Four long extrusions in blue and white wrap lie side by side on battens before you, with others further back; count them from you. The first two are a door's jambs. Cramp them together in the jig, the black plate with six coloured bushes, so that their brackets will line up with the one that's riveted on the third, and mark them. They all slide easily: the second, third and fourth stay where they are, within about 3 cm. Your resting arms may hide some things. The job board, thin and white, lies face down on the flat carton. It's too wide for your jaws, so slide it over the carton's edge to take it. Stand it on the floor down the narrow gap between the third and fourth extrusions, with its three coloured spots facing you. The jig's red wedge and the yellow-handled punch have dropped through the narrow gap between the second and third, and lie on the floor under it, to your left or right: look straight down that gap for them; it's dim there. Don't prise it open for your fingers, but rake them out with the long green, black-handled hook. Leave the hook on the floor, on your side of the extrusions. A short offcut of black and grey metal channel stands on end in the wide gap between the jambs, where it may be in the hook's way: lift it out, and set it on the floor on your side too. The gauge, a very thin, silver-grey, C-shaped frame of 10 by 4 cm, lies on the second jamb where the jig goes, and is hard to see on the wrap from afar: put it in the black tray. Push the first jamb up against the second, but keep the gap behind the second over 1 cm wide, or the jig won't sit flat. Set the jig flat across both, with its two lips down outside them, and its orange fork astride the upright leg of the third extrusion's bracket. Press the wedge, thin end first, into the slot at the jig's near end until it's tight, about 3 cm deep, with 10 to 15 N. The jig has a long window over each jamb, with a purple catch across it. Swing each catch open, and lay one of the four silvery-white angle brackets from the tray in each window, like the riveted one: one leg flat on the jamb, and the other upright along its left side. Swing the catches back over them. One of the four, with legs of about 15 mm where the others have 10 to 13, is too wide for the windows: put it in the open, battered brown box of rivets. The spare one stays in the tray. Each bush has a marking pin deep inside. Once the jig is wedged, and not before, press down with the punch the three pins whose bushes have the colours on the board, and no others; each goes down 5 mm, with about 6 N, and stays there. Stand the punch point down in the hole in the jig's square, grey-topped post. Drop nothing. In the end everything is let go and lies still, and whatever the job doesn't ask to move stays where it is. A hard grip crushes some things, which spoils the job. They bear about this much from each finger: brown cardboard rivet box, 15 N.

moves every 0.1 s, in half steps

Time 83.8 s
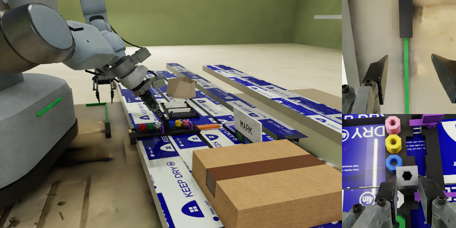C520 R496584459554583514527499404022e436509360 L429589518504598482403499475049e403434567

hold
hold
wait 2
R496504497
R495506495
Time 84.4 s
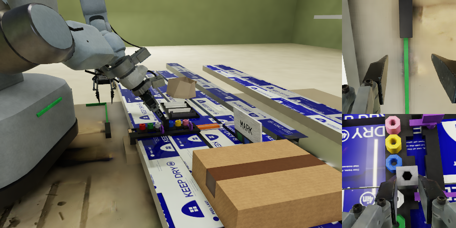C520 R496584459555583514527499404022e436509360 L429589518504598482403499475049e403434567

R493506495
R491508495500498502490
R491508495
R493508495
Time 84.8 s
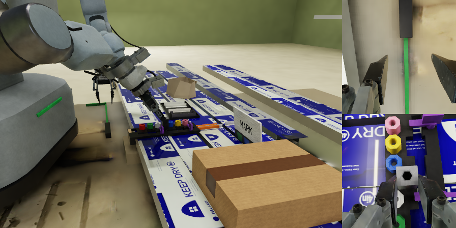C520 R496584459555582515527499404022e436509360 L429589518504598482403499475049e403434567

R493508495
R492508497
R492508497
R492508497
R492508497
R492508497
R492508497498500502527
R492508497498500502527
R496506497498500502523
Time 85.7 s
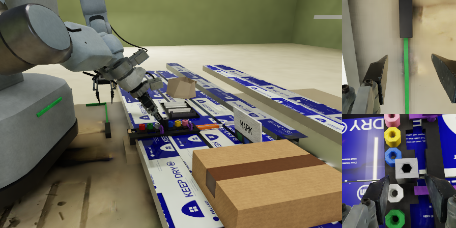C520 R494586459554583514528499404043e436509359 L429589518504598482403499475049e403434567

R504496501500500500508
R506496501
R504496501
R504496501
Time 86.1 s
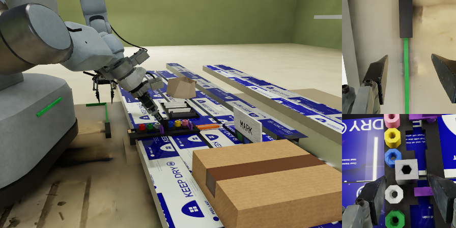C520 R494586459554583514528498404047e436509359 L429589518504598482403499475049e403434567

hold
R496454499
R488410496
R484414485500482500500
R480444471500468502500
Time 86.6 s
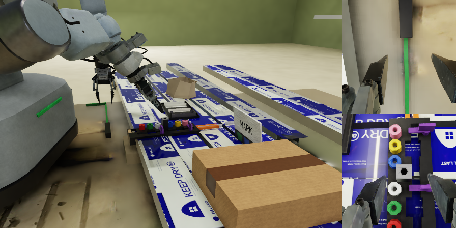C520 R492573456552584517535497406047e438507353 L429589518504598482403499475049e403434567

R481474455496464501500
R477482462498462502500
R478490460495462503500e549434420
R480490459495462503500e558424424
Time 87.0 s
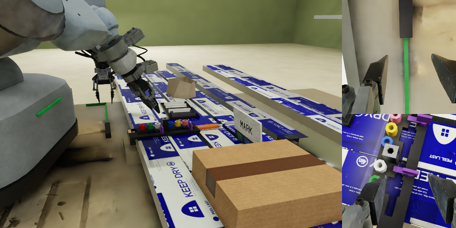C520 R488570448544586528558496419047e444497337 L429589518504598482403499475049e403434567

R482488459496462501500
R479492454495462503500
R478492456495462503500e543416444
R483492455494464501500e548408451
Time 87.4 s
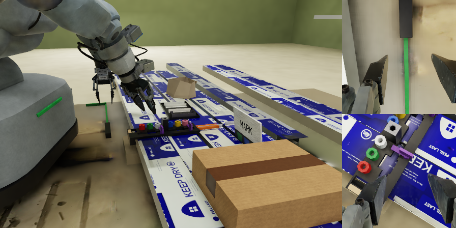C520 R484569440533587536578496438047e452481324 L429589518504598482403499475049e403434567

R483490455494462501500
R479494452493462503500
R481494451493464503500
R479494452495464503500e532410475
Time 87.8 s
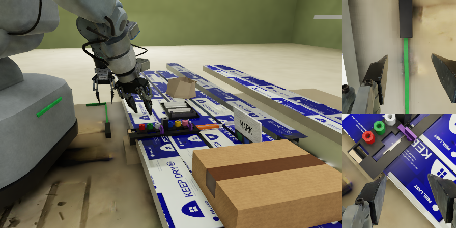C520 R479567432521589540592496461047e457466316 L429589518504598482403499475049e403434567

R479494452495464503500e537404483
R485494449494462501500
R481496451493464503500
R481494451493464503500
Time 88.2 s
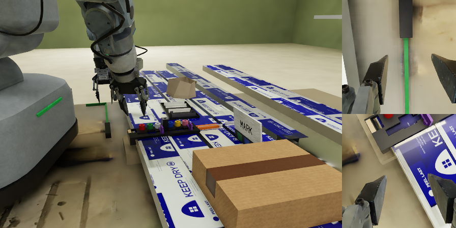C520 R474566424508591541599497487047e462450313 L429589518504598482403499475049e403434567

R491498468496480501500e523444506
R494498471496484501500e525446510
R488498470496476501500
R491498468496478501500
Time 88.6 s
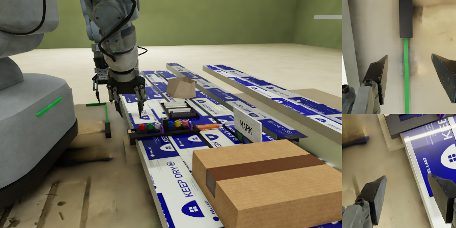C520 R472565419502592540600498501047e465441314 L429589518504598482403499475049e403434567

R495502481498488502500
R494502483498490502500e515470510
R493500483498488502500e516466513
R495500481498488500500
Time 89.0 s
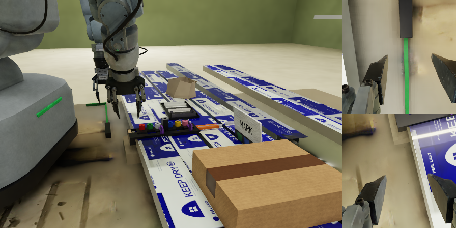C520 R471564416497592539599499510047e467436316 L429589518504598482403499475049e403434567

R494500483498488500500
R493500483498490502500
R494500483498490502500
R496502487498492502500e512478512
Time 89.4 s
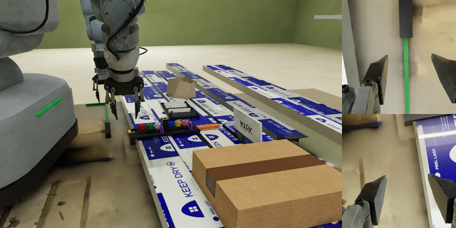C520 R470564413494592538598499518047e468433316 L429589518504598482403499475049e403434567

R497502493e510484512
R501502496
hold
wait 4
L502522490
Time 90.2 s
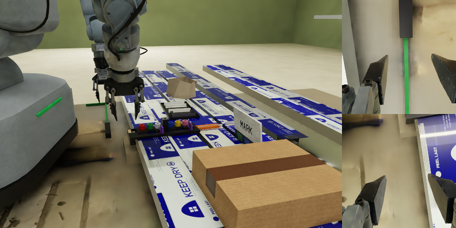C520 R469564412493593537598499519047e469431317 L429590518504598482403500475049e404435567

L505542481
L504552474
L501552478
L501554480
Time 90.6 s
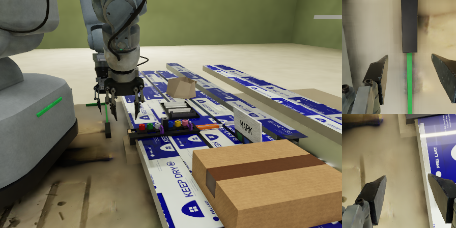C520 R469564412493593537598499519047e469431317 L430599513505598482403500475049e406445566

L499552480
L500548488
L497546491
L497542493
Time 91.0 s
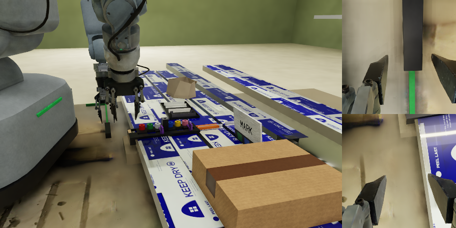C520 R469564412493593537598499519047e469431317 L431609510505598482403500475049e408454564

L497540493
L496524497500500502460
L496510499500500502460
L496502499500500500461
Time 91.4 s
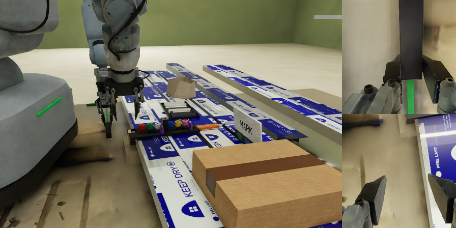C520 R469564412493593537598499519047e469431317 L431613510504598482403499475022e409458562

L498500498498500500479
L498500498498500500479
L498502498500500500478
L498458498
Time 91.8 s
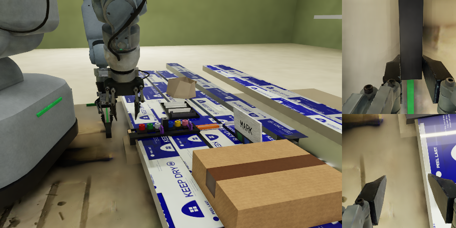C520 R469564412493593537598500519047e469431317 L430612510504598482403499475022e409456563

L498416498
L503392494
L510390485
L508432485
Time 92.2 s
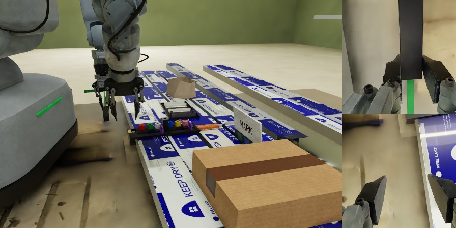C520 R469564412493593537598500519047e469431317 L430593511503598483403499475022e405443566

L508474487
L503496492
L505498497
L505498497
L505498497
L502498498
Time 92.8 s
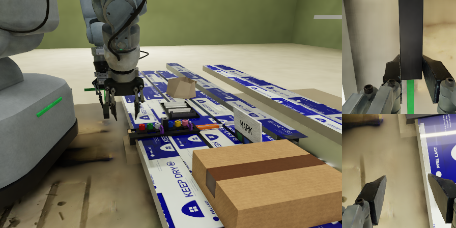C520 R469564412493593537598500519047e469431317 L430592510504598482403499475022e405440567

hold
hold
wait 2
L494464511500508500490
L487428522500514500490
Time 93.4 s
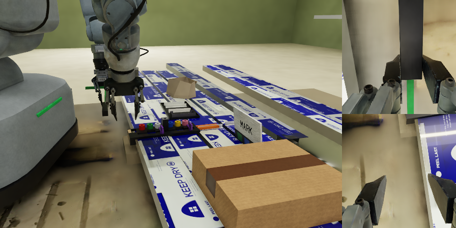C520 R469564412493593537598500519048e469431317 L429587512503598482402499479022e404436567

L478440541500524500490
L466470548498534500490
L458490562502538500490
L451498569504538503490
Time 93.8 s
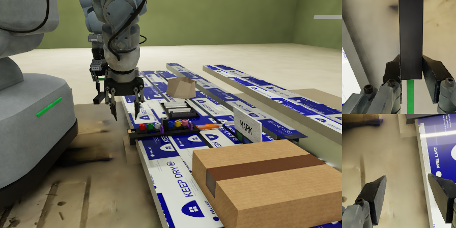C520 R469564412493593537598500519048e469431317 L424580521500598481400500504022e400424567

L452498565502536502490
L453498570502536502490
L449498569502536502490
L448498565502538502490
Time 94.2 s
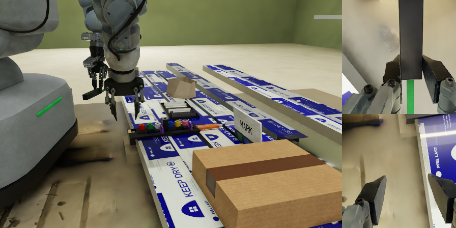C520 R469564412493593537598500519048e469431317 L417580531495598481404500528022e399419567

L443498558502538502490
L442498552502538502490
L435500543502538502490
L431500538502538502490
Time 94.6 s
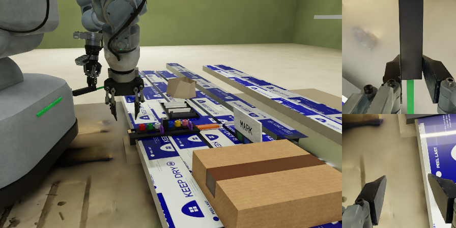C520 R469564412493593537598500519048e469431317 L406579542490598485418501557022e400415566

L423500529502538502490
L422500522502538502490
L417500512501538504490
L418500506500536502490
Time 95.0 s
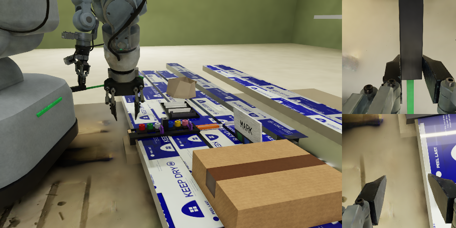C520 R469564412493593537598500519048e469431317 L393579546486598489438500578022e401414566

L416502495500534502490
L412502491499534504490
L414502481499532504490
L416502481499530504490
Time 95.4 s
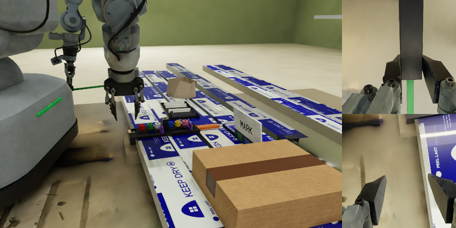C520 R469564412493593537598500519048e469431317 L380580545484599493456499590022e402416566

L415502475499530504490
L416502477500530502490
L415502475499530504490
L415502477499528504490
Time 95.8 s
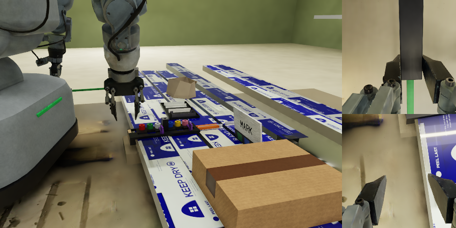C520 R469564412493593537598500519048e469431317 L366581541483598497478499598022e403422567

L419502474500528502490
L416500477499530504490
L416504479499528504490
L418510481499528504490
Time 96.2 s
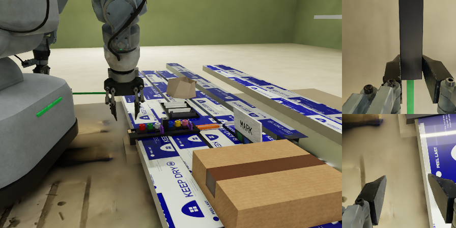C520 R469564412493593537598500519048e469431317 L351583535483598501502499600022e402432567

L443506489499516504490
L464522497500508502490
L477538503502508500490
L474540496500508502490
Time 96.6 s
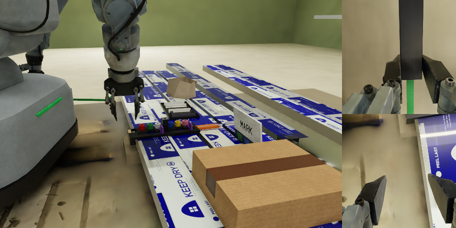C520 R469564412493593537598500519048e469431317 L345588533482598502509500600022e400440567

L482518501
L487516504
L490520502
L492522501
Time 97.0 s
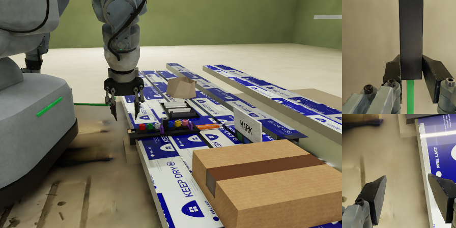C520 R469564412493593537598500519048e469431317 L343592533482598502510500600022e399445566

L495518503
L495516503
L498516502
L498516502
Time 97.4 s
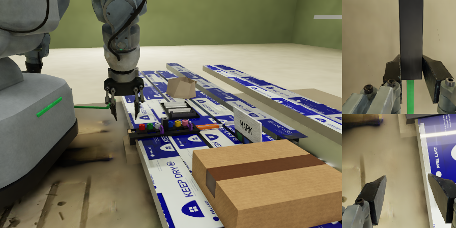C520 R469564412493593537598500519048e469431317 L343595533481598502510500599022e398447566

L498516502
L498510502
L498502502
hold
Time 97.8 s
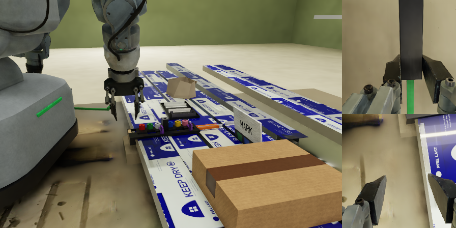C520 R469564412493593537598500519048e469431317 L343597533482598502510500599022e398449565

L496500501
L496500501
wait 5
L502518500
L508538501502500502490
L516550504
L523552508
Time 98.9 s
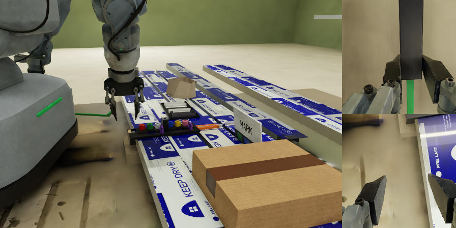C520 R469564412493593537598500519048e469431317 L343603533480598502510500599022e397453564

L527546510500500502490
L537544512
L563528512502498500490
L575512511502496500490
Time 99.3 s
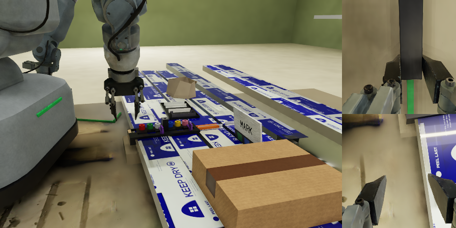C520 R469564412493593537598500519048e469431317 L350610535477597503509500600022e398456563

L586502509
L584502507500496498490
L582502506
L584502507500496498490
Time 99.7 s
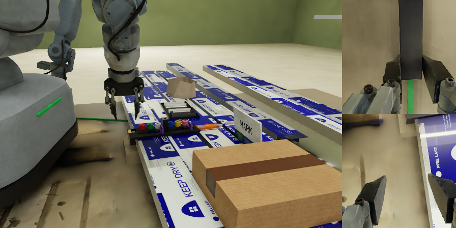C520 R469564412493593537598500519048e469431317 L365611537477597502507499600022e401452564

L584500509500494498490
L584500507
L586500509500496498490
L586500509
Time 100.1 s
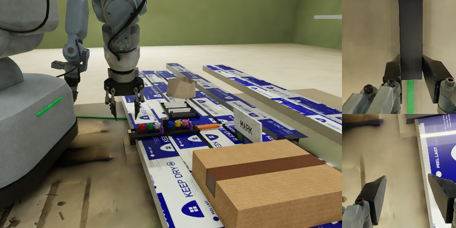C520 R469564412493593537598500519048e469431317 L380611538476597502504499600022e403450565

L586500509500496498490
L583500511
L585500513500496498490
L585500513
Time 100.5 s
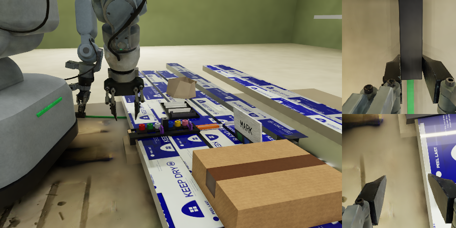C520 R469564412493593537598500519048e469431317 L394611539476597501501500600022e405449565

L585500513500496498490
L585502511500494498490
L585502511
L585500511500496498490
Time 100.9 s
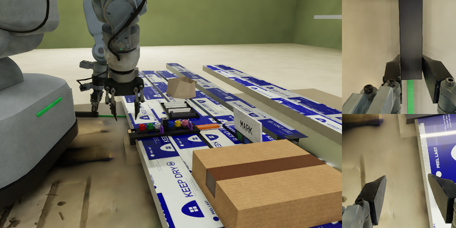C520 R469564412493593537598500519048e469431317 L409611541475597500498500600022e407451565

L578500518500492498490
L573500523500488498490
L532500545502474500490
L495500558502464502490
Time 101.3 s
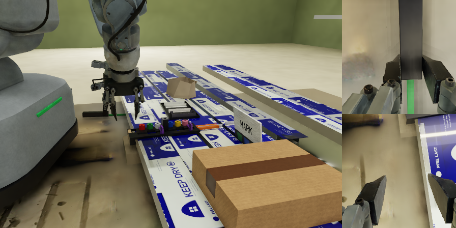C520 R469564412493593537598500519048e469431317 L418611546475597495484501599022e408451565

L454498550504476503490
L437498527504490503490
L427498491
L428498483
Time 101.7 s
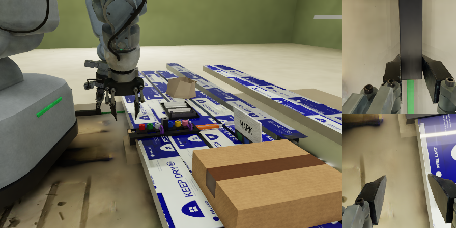C520 R469564412493593537598500519048e469431317 L408611550475597495476499597022e406449565

L428498483
L425498485
L427498485497502504490
L427496485
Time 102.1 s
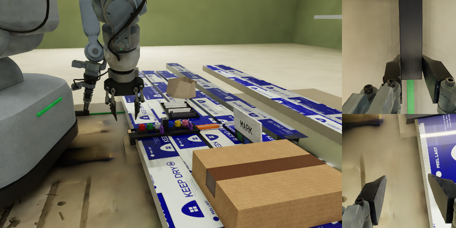C520 R469564412493593537598500519048e469431317 L395611547474596494477499597022e404448566

L429498487
L425498485500502502490
L425498485
L426498481499502504490
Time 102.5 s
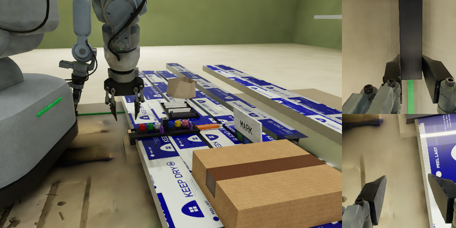C520 R469564412493593537598500519048e469431317 L381611545474596495477499597022e403448566

L426498481
L428498483
L425496485500502502490
L426496483
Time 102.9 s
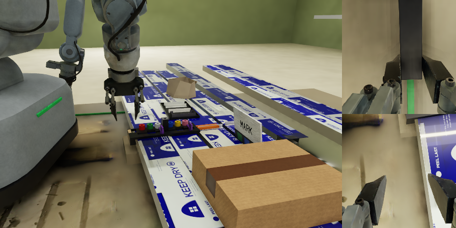C520 R469564412493593537598500519048e469431317 L366611542473596495478499598022e401450565

L426498481499502504490
L426498483
L427498487
L425498489499502504490
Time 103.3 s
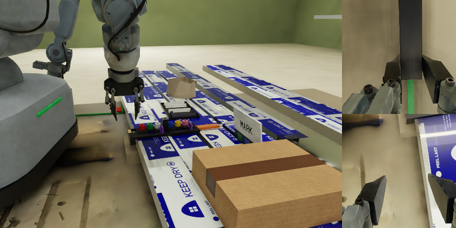C520 R469564412493593537598500519048e469431317 L352611538472596495479499598022e399453564

L425498487
L427498487
L455468491500502500490
L486438496
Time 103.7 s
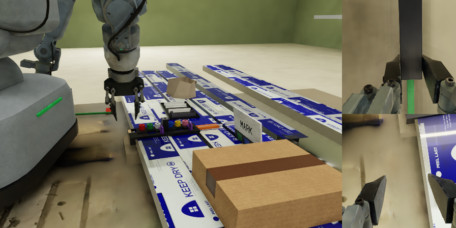C520 R469564412493593537598500519048e469431317 L342607536472596495480499598022e398454564

L506424499500500498490
L505422491501500496490
L500452490
L496482489
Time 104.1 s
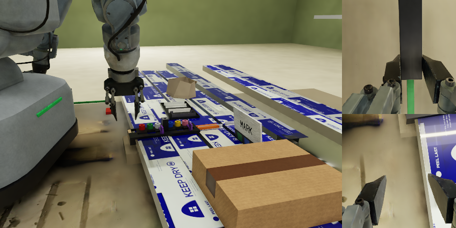C520 R469564412493593537598500519048e469431317 L343596536474596496481499598022e399444566

L501498494
hold
hold
hold
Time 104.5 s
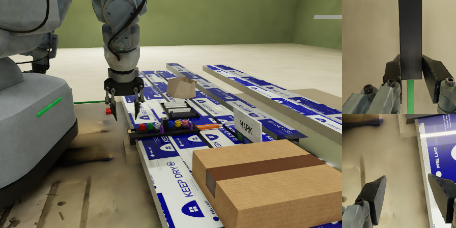C520 R469564412493593537598500519048e469431317 L343596535473596496481499598022e400442566

hold
L508454501500498500490
L514408502
L534420503500490500490
L550456491498482502490
